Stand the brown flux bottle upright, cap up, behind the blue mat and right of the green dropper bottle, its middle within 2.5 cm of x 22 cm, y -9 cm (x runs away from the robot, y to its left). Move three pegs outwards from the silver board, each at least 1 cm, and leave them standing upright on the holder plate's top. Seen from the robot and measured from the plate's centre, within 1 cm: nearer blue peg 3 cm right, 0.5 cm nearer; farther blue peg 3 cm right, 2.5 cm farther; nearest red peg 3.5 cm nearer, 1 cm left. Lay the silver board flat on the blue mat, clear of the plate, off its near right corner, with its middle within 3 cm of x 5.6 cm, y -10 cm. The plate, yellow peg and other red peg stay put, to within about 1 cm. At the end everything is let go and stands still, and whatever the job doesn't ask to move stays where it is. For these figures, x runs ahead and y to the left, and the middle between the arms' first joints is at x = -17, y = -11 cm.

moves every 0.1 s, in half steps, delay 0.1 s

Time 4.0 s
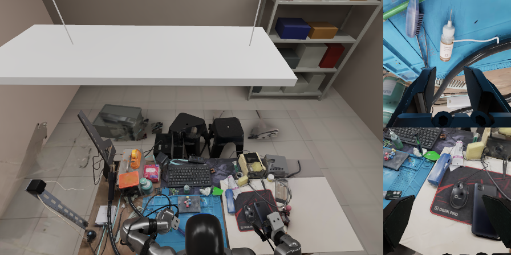C547 R579729321465558574592505540082e582727260 L460762329462591515467501406033e443704305

L501502504496516513500
L500506498495508509500
L499504504
L503504506
L503502508
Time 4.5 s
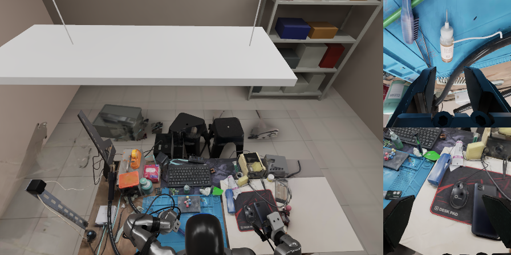C547 R579729321465558574592505540082e582727260 L460764329458589515460496408033e446703308

L503502508
L503500508
L503498508
L503496508
L503494508
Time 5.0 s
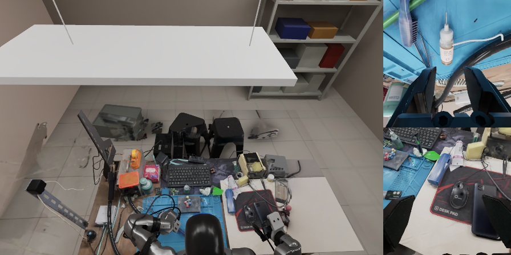C547 R579729321465558574592505540082e582727260 L460764329457589515460496408033e446704308

L503494508
L503494508
L503494508
L503494508
L503494508
L503496506
L503496504
L503498504
L503498504
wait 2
L502510502
L504522499
L504526497
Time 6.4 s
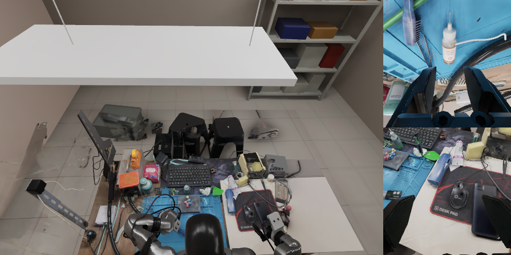C547 R579729321465558574592505540082e582727260 L460766329458589516459497409033e447705309

L500524500
L498524502
L498524502
L498522502
L498518502
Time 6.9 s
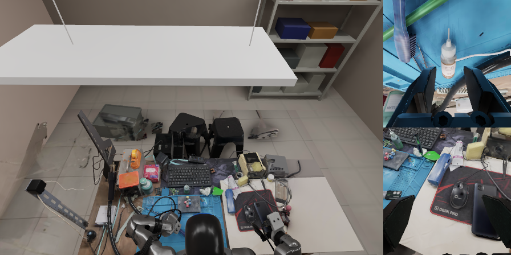C547 R579729321465558574592505540082e582727260 L460771328458589516460497409033e448709309

L501516504
L503512504
L500510502
L500506500
L500504500
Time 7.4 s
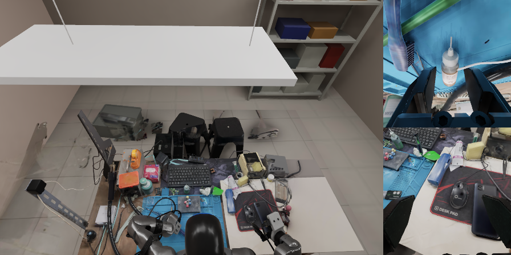C547 R579729321465558574592505540082e582727260 L460774329458589516460498408033e448710309

L502502500500502498468
L502502500500502498468
L502502498500500500482
L500502498500500500483
L500502498500500500483
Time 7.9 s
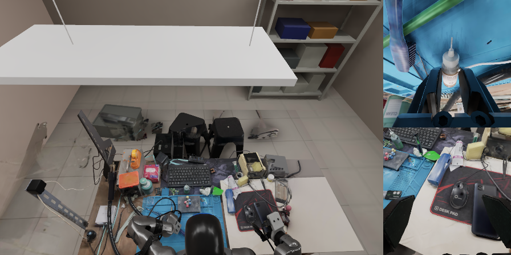C547 R579729321465558574592505540082e582727260 L461774329458589517459498409018e448710309

L499502496498500500483
L497490496
L499478496
L500452502
L501436504
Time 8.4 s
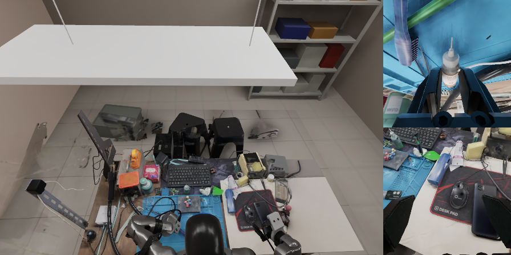C547 R579729321465558574592505540082e582727260 L460768330458589518460499408018e447708309

L500454500
L503482494
L503498494
hold
hold
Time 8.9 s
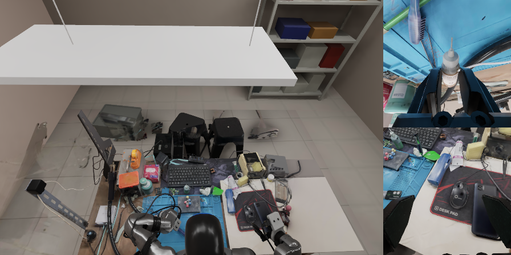C547 R579729321465558574592505540082e582727260 L460764330458589517459498409018e446704308

hold
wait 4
L500494502506496485490
L501488504512490472490
L505484507517486461490
L516484512519488459490
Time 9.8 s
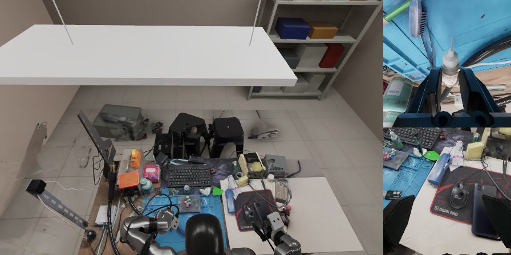C547 R579729321465558574592505540082e582727260 L459762330468593519466507406018e442702303

L518484516518486457490
L519484518518486457490
L521484519516484457490
L523484519516484457490
L523486521517482459490
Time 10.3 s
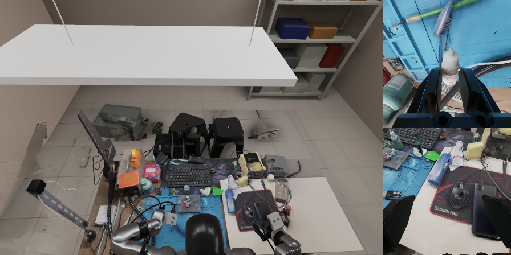C547 R579729321465558574592505540082e582727260 L463760333494596528483527405018e437700293

L521488523517480459490
L526488525517480459490
L528490527515478460490
L528490527513478462490
L528492527511478464490
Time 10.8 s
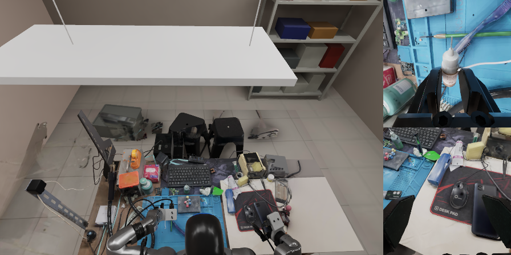C547 R579729321465558574592505540082e582727260 L468758337516591539506539408018e436699289

L521494521508482473490
L521496521507482477490
L523496521507482477490
L525498523507480475490
L523498523507480477490
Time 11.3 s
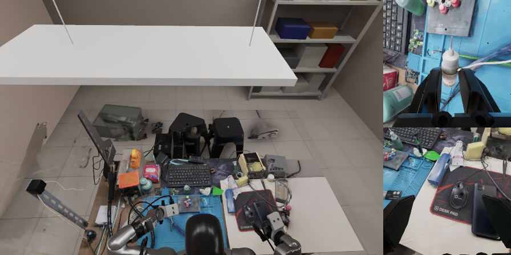C547 R579729321465558574592505540082e582727260 L474757342527584547525541412018e436701289

L525498523505480477490
L525496523505480479490e503532510
L521498519504484483490e505532507
L517494524506484485490
L516490528506482487490
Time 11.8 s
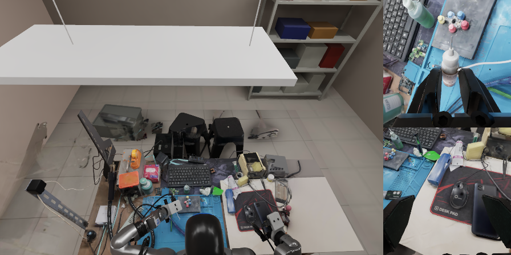C547 R579729321465558574592505540082e582727260 L480756346533578553541539418018e437707292

L521498523504482483490
L521500521502480484490
L512500517503486490490
L512500517501486492490
L515500518503486490490
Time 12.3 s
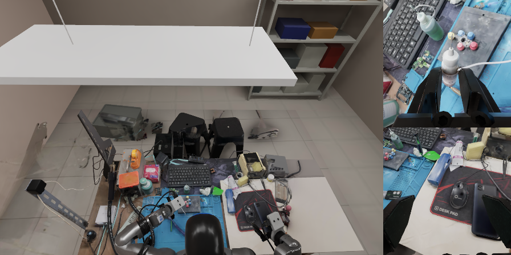C547 R579729321465558574592505540082e582727260 L485756350535573559553536424018e439712295

L523500521502482486490
L521498523502482486490
L516502516501486490490
L515500518501484492490
L517500520503482490490
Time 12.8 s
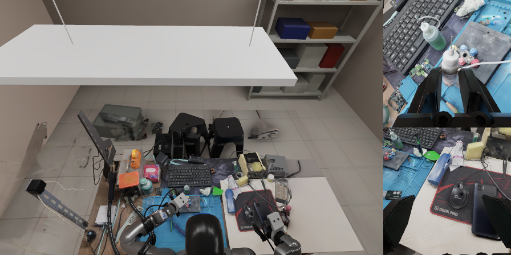C547 R579729321465558574592505540082e582727260 L490756354535569563564532430018e442717298

L523502521502482488490
L519500524502482488490
L517500518501484490490
L515502518501484490490
L519500520503482490490
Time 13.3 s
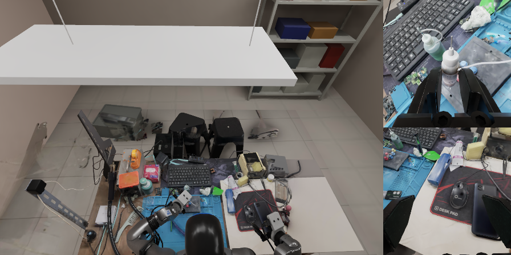C547 R579729321465558574592505540082e582727260 L496757358533566568574527438018e447722302

L523502521502480488490
L523502523502480486490
L512502517501486490490
L512500517503484490490e527526502
L517502518503480490490e533530502
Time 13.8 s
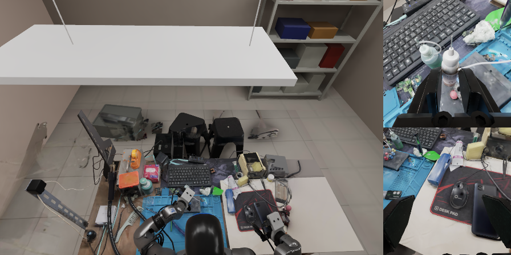C547 R579729321465558574592505540082e582727260 L500757362530562572583521448018e453727304

L523502523504478485490
L509500525505478491490
L511502523507478489490
L513502522507478489490
L515502522507478489490
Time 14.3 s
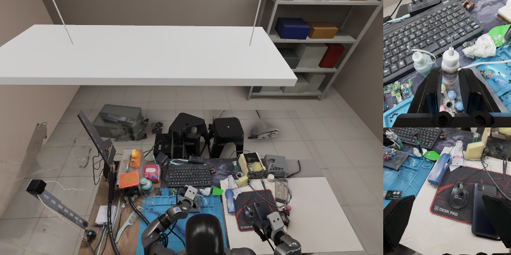C547 R579729321465558574592505540082e582727260 L506758366525558577591514461018e460732304

L511502521507480489490
L508504517507480489490
L506504515507480491490
L508502515507482491490
L508502513507484491490
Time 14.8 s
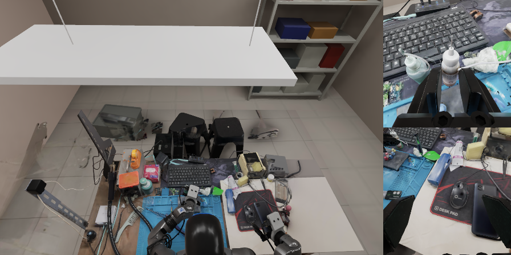C547 R579729321465558574592505540082e582727260 L508759369518554582596508474018e466736304

L506502511505484491490
L506504511505488493490
L503504510505492495490
L503504508504494497490
L507504505504496497490
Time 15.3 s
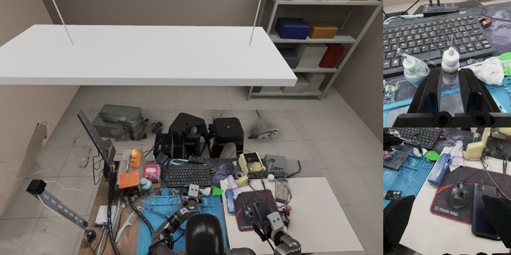C547 R579729321465558574592505540082e582727260 L508761372512551585599504484018e469737304

L509504505504496497490
L507502505
L509504505504498497490
L509504505502498498490
L511504505504496497490
